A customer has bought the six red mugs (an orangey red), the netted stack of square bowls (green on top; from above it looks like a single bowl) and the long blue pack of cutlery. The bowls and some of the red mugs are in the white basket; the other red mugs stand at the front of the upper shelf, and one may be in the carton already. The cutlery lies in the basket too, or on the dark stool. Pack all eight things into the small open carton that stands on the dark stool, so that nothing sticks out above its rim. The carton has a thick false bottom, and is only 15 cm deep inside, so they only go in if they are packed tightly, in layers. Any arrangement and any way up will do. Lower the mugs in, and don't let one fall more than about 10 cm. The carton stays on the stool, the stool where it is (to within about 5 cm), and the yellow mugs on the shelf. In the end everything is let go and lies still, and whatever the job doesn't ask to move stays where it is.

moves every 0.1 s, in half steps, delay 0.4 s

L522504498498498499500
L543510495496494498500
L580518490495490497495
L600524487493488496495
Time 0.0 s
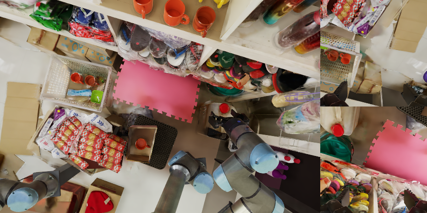C585 R576696265494588547400498492088 L310698244496589546400499492088

L628530483491484495490
L640532483488482496495
L650534481488480496490
L651532482489482494495
L653534483489482494491
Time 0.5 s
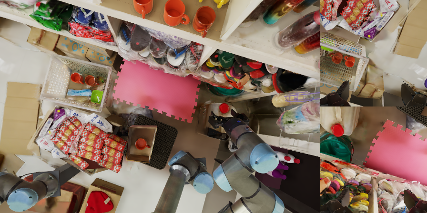C585 R576696265494588547400498492088 L324701242495590542401501486083

L653534483489482494495
L652534480488480496491
L652534480489480494495
L652534480489480494491
L653534483489482494495
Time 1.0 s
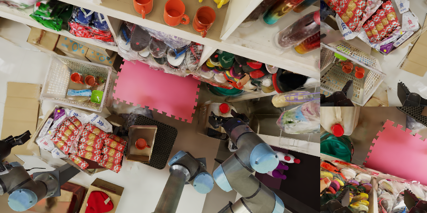C585 R576696265494588547400498492088 L358709238493594533404503472071

L654534481488482496491
L654534481488482496495
L652534480489480494491
L654534481489480494495
L654534481489480494491
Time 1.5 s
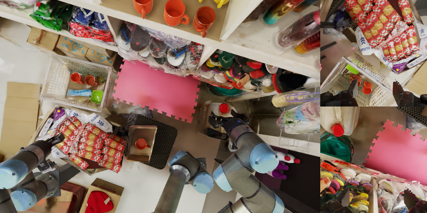C585 R576696265494588547400498492088 L392717234492597524410503457059

L654534481489482494495
L652534480489482494491
L652534480489482494495
L652542480488480494490
L650548481488480494494
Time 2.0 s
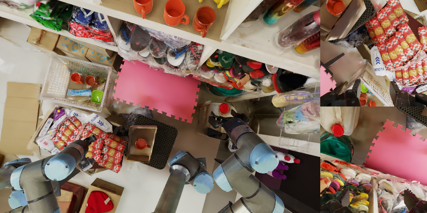C585 R576696265494588547400498492088 L423723230493599515416502445050

L645560481489482494492
L643568482493486496500
L626576484496488495495
L615578488496490495500
L587564489496492495500
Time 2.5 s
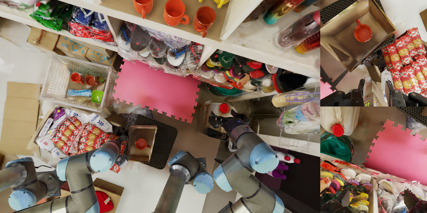C585 R576696265494588547400498492088 L456732226496600506426501433035

L571552490496494498500
L537528494
L517514498
hold
hold
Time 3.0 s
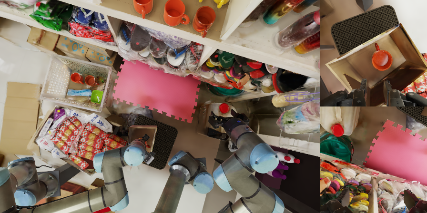C585 R576696265494588547400498492088 L485749223499600500433500426030

hold
L497516501501484498500
L494532503500470500500
L486556506500446500500
L482566509500436500500
L478580507500426500500
L481578506500426500500
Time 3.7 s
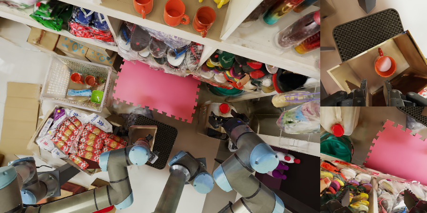C585 R576696265494588547400498492088 L488753222500600500437500422030

L486584506500446500500
L489590503500468500500
L494586503499490502500
L496578500
L497546501
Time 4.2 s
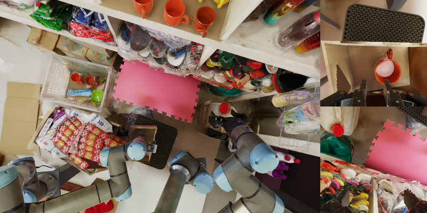C585 R576696265494588547400498492088 L485767224500600500483500401030

L498524499
hold
hold
hold
hold
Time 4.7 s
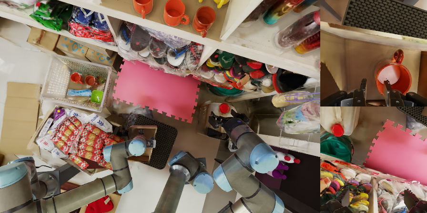C585 R576696265494588547400498492088 L483783224500600500492500400030

L501516498500504500500
L500532496500506500500
L500544496500506500500
L498544495
L499542497
L498542499
L500528500
L498514499
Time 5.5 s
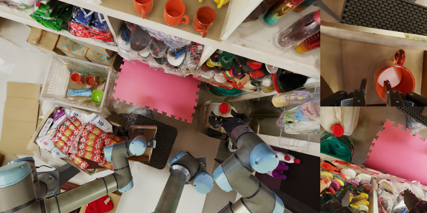C585 R576696265494588547400498492088 L484788224500600500489500401030

L498502499500502500471
L498502499500502500471
L500500500500502500472
L500500500500500500488
L500500500500500500495
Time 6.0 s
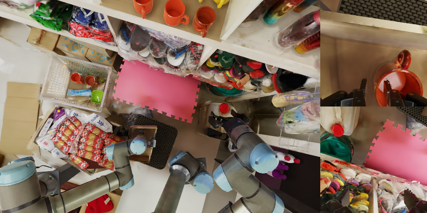C585 R576696265494588547400498492088 L484794223500600500489500401029

L500500500500500500495
L500500500500500500495
hold
hold
hold
